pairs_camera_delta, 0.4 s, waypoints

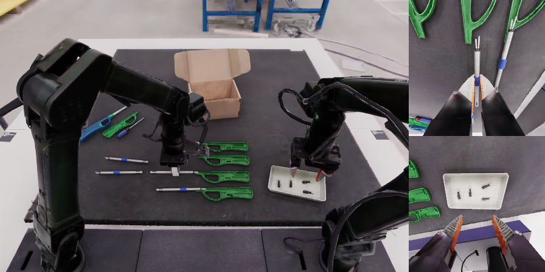R 258 94 663, 1 73 68, 97 15 -18, 55. L -81 96 752, -1 75 67, -1 67 -75, 9. Camera 623, -1 -73 -69

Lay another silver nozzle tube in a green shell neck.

R: position x=+0 y=+0 z=+0 rotation rx=-0.1 ry=+0.0 rz=+0.0 grip=+1 | L: position x=+13 y=-2 z=+8 rotation rx=+1.1 ry=+0.3 rz=-1.0 grip=-9
